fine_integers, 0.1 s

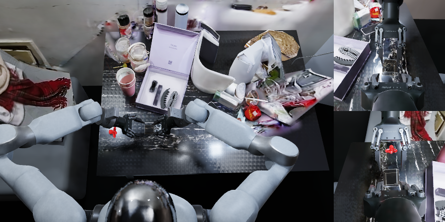R 419 10 79, -1 64 -77, 100 1 0, 44. L 418 54 88, 0 -70 -71, -100 0 0, 63. Camera 3 -36 1371, 37 -2 -93, 0 -100 2
41900,1005,7878,-18115,-18192,-6563,4419,41802,5409,8773,17601,-17638,7253,6329

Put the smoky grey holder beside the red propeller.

41906,1312,7869,-18066,-18281,-6581,56,41943,4903,8185,17615,-17615,7284,6433
